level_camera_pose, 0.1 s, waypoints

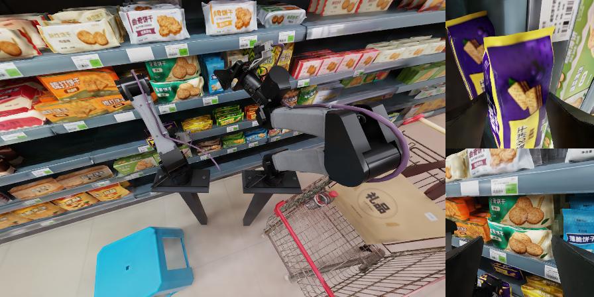R 4 237 531, -66 -39 64, 62 19 76, 77. L -334 653 583, -4 62 79, 21 77 -60, 62. Camera 441, -1 79 61, 100 1 0
R501559383434461564562519576077 L416663396496562579521577440062

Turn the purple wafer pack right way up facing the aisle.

R501559383434462564563519576077 L415664398496561579520578441055
